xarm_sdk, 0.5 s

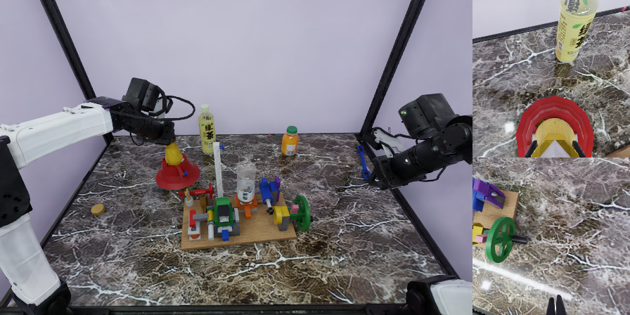R 237 -331 223, 42 22 -88, 28 -95 -10, 0. L 451 210 204, 64 -19 -74, -25 -97 3, 28. Camera -171 -6 653, 76 1 -65, 0 -100 -1
right.set_servo_cartesian([237.3, -330.8, 222.7, -173.3, -27.6, 13.3])
right.set_gripper_position(0)
left.set_servo_cartesian([450.6, 209.8, 203.7, 177.6, -42.1, -13.0])
left.set_gripper_position(249)

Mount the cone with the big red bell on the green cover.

right.set_servo_cartesian([236.9, -330.8, 222.5, -173.3, -27.6, 13.3])
left.set_servo_cartesian([494.0, 205.3, 189.4, 180.2, -43.8, -15.7])
left.set_gripper_position(139)
